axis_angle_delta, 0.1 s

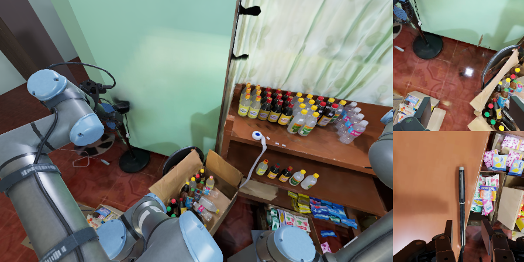R 376 -1005 507, 0 0 -100, -100 5 0, 35. L 376 395 746, 48 0 -88, 2 -100 1, 88. Camera -109 41 1237, 68 -1 -74, 1 -100 3

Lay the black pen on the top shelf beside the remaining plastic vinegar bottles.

right position: 0.3 -0.1 -2.9; gripper: 3.0
